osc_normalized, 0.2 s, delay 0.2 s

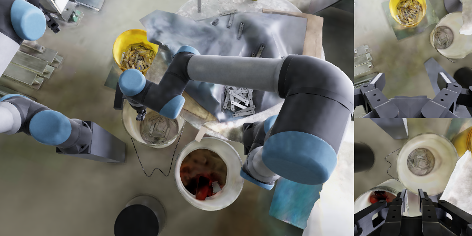R 101 95 111, 0 0 -100, 100 -6 0, 19. L 337 400 330, 5 0 -100, -66 -75 -3, 85. Camera -157 -30 1033, 24 -1 -97, 1 -100 1

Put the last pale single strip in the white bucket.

[0.311, -0.198, -0.031, 0.029, -0.018, -0.240, 0.54, 0.000, 0.000, 0.000, 0.000, 0.000, 0.000, -1.00]
